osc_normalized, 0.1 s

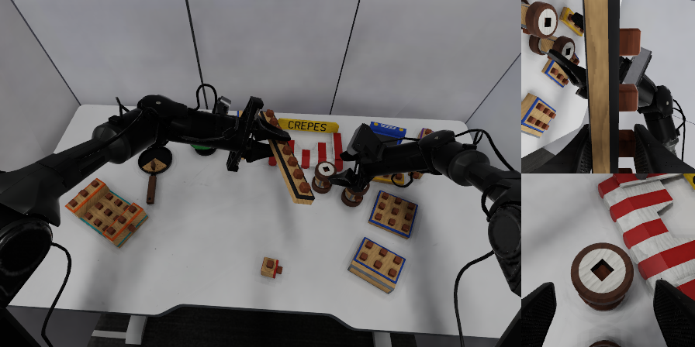R 453 -162 99, 29 64 -71, 91 -41 0, 67. L 389 -15 254, 18 -91 -39, 33 -31 89, 27. Camera 20 -8 695, 56 4 -83, 7 -100 0

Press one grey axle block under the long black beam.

[0.000, 0.000, 0.000, 0.000, 0.000, 0.000, -0.36, 0.000, 0.000, 0.000, -0.001, 0.000, 0.007, 1.00]
